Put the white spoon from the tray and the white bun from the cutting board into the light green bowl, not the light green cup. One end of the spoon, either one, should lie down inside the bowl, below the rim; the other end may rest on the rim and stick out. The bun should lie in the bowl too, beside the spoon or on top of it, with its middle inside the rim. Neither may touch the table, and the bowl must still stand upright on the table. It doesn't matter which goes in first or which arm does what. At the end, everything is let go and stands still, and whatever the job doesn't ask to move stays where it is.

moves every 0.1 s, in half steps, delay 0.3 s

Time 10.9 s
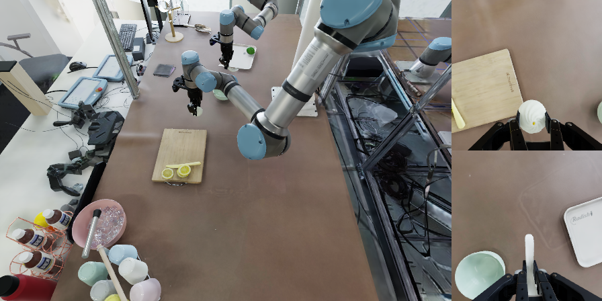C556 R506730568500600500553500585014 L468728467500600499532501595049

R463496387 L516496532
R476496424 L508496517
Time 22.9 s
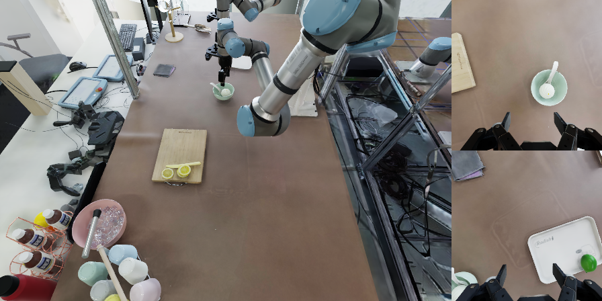C556 R501716607500600500553500585088 L505716513500600500532500595087

hold
hold
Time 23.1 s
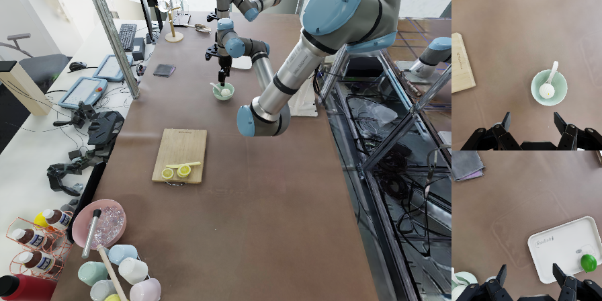C556 R501716607500600500553500585088 L505716513500600500532500595087

hold
hold
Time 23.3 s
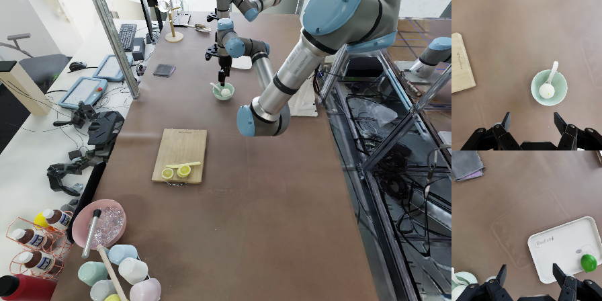C556 R501716607500600500553500585088 L505716513500600500532500595087

done
